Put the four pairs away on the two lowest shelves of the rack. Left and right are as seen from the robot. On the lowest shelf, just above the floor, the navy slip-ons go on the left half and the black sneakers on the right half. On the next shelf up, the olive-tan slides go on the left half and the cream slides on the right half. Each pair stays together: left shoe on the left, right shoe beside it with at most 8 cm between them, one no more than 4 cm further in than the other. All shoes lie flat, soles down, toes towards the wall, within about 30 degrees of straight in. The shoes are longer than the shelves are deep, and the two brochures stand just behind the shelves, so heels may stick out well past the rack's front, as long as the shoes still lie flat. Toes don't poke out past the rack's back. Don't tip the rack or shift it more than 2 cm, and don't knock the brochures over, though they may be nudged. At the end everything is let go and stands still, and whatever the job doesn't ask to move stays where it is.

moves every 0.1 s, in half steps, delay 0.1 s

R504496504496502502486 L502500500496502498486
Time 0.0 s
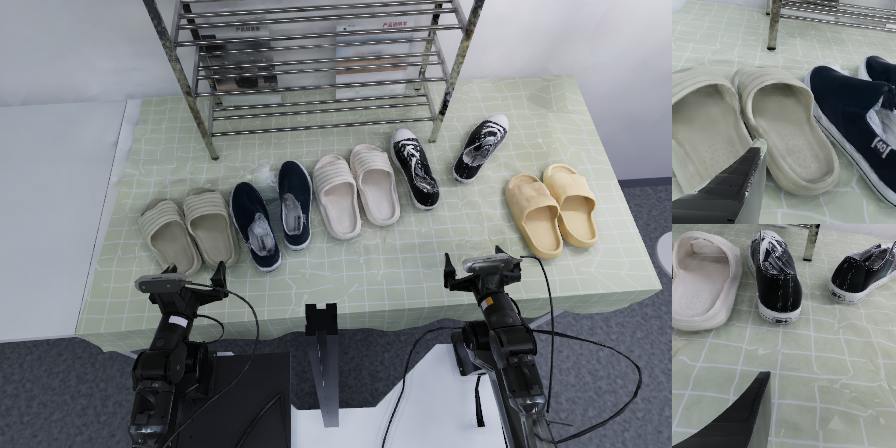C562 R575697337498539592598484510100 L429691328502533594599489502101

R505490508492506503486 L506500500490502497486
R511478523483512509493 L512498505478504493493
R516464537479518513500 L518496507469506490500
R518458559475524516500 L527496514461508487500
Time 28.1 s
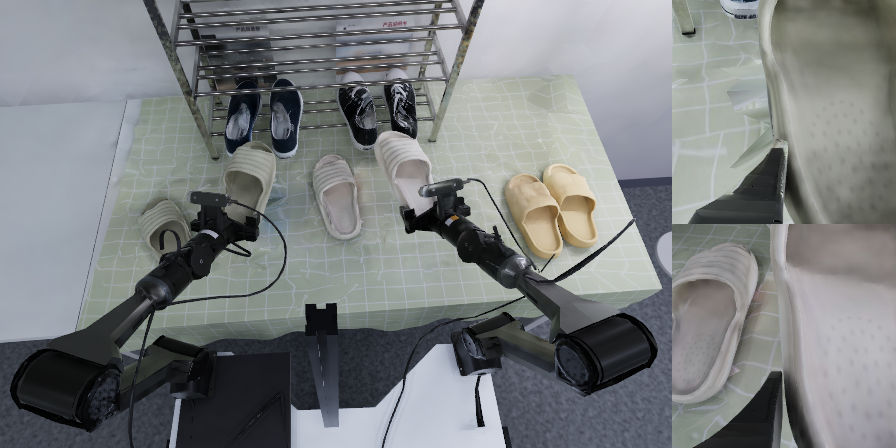C562 R550691367474562574595503530088 L449688360521559578598492480080

R503386582502506498490 L535398582491504511490
R506402601500508498490 L534414594489496509490
R505416611496510498490 L538422603489494509490
R502434620494512498490 L541438613488490507490
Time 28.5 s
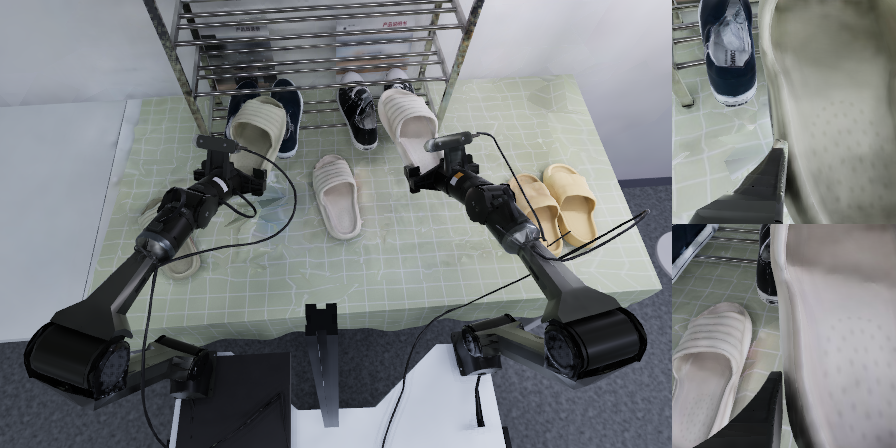C562 R550672381476560576596501529088 L454667376519560578598497478080

R502444626494514500490 L544452621488486507490
R503458634494514502490 L546470627486482507490
R503466638494514502490 L546482631488478505490
R503480640494514500490 L544498627490476503490
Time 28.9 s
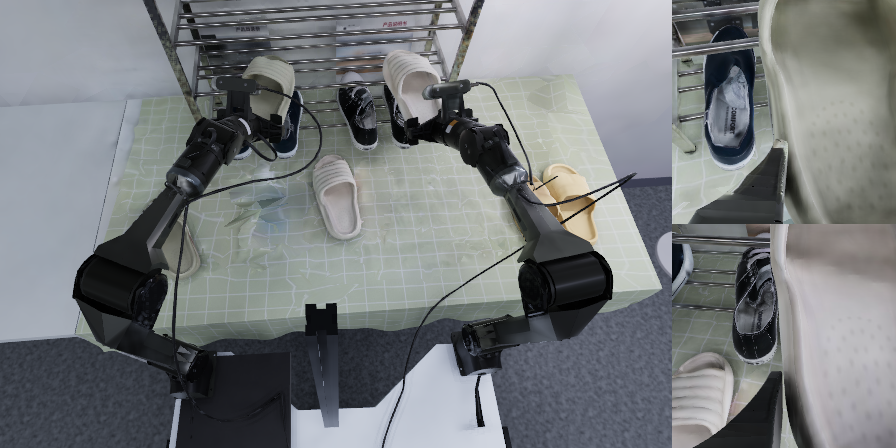C562 R551661406483563576598500521088 L463656402510564577599499488080

R501490642494516502490 L542508621492476503490
R502520624496516502490 L539536607494478502490
R503544606498514502490 L536560594496478502490
R502554566498510502490 L524572558496486502490
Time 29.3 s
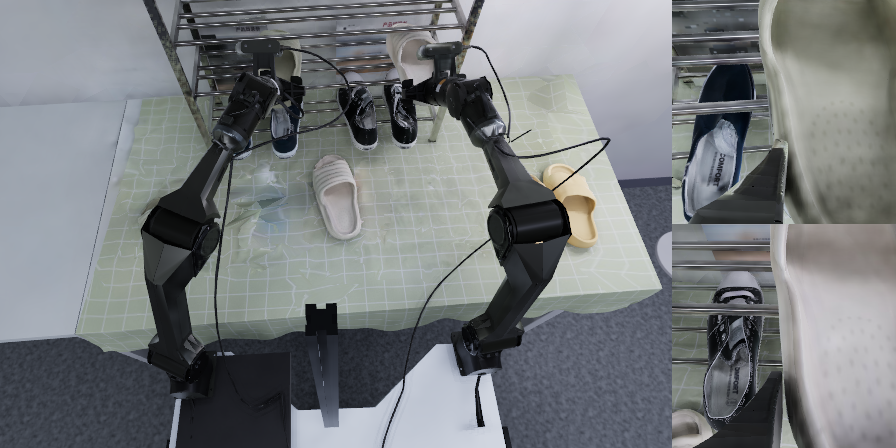C562 R551664427490565575599500513088 L469658423500564577600499501080

R500550534 L515572523496492502490
R497522516 L508546503
R495502512506500502490 L508520499
R495496510506500502514 L508504497500502502522
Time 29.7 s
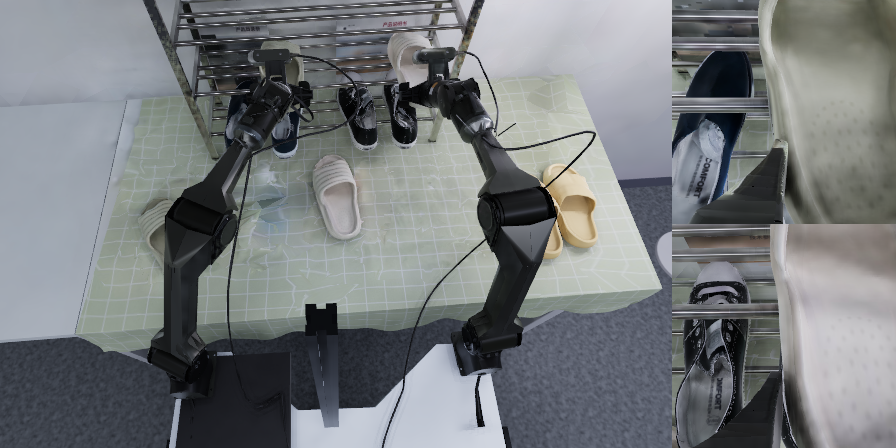C562 R552670430492567574599500511088 L470667426496565576600499506080

R496498508504500502513 L508504495498502502522
R496498508504500502511 L508504495498502502517
R496502504 L508504493
R498504504 L506504494
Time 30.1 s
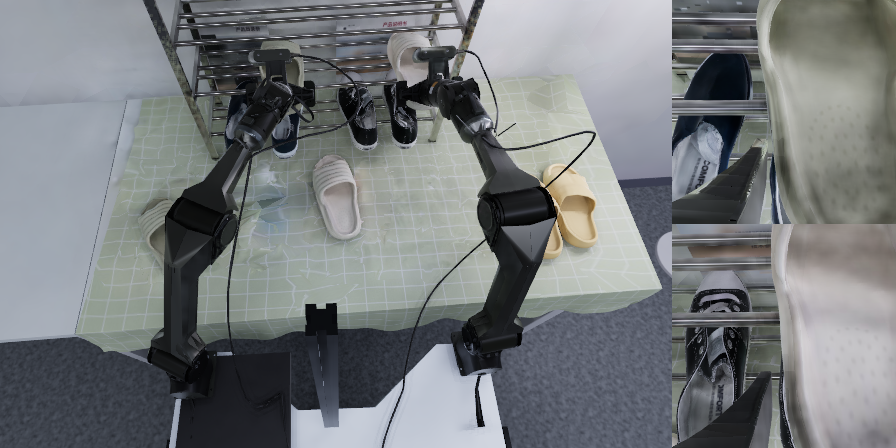C562 R551669431491565576599500511100 L470667426496564576600499505100

R498506502 L502506494
R498506500 L500506496
R498506500 L498506496
R498506500 L498506498
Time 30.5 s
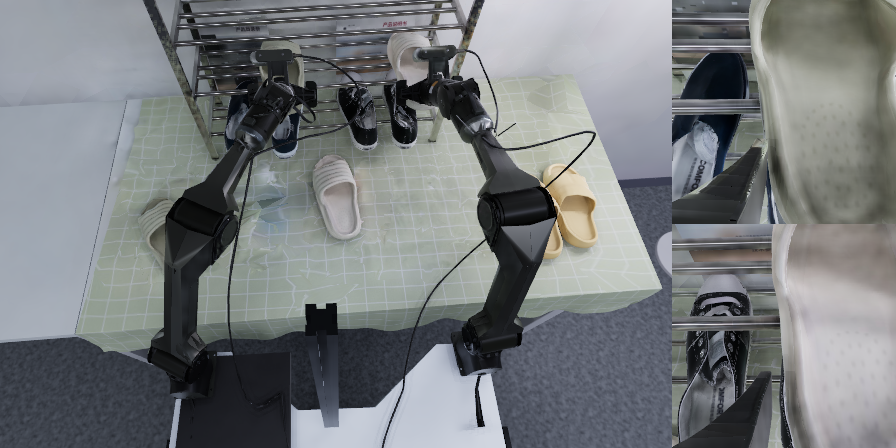C562 R551669431491564576599501511100 L471667426497564576600499505100

R498506500 L498506498
R498504500 L498504498
hold
hold
